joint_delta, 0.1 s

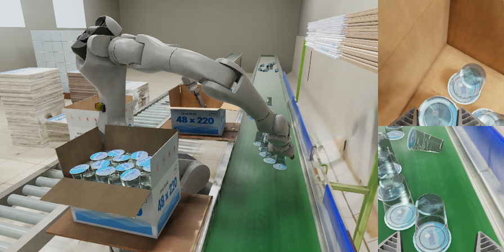R joints -11 -77 -113 -79 78 3 20, 637 -405 96, 69 35 -63, 45 -89 0, 74. L joints -6 52 99 -79 -103 54 11, 675 240 181, 41 -18 -90, -35 -93 2, 38. Camera -375 -1036 646, 56 76 -34, 81 -59 0

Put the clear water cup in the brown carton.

R401632508664559613529501 L535484510521522462484487
